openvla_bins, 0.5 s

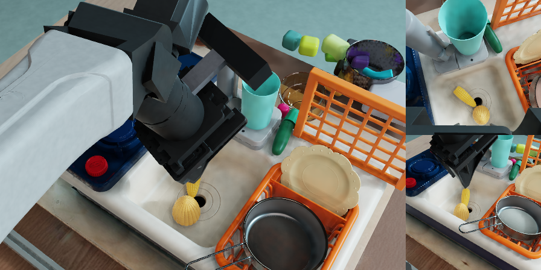R -25 37 558, 35 30 89, 60 65 -46, 43. Camera 552, 0 -59 -81

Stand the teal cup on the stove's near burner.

173 78 98 136 180 167 190
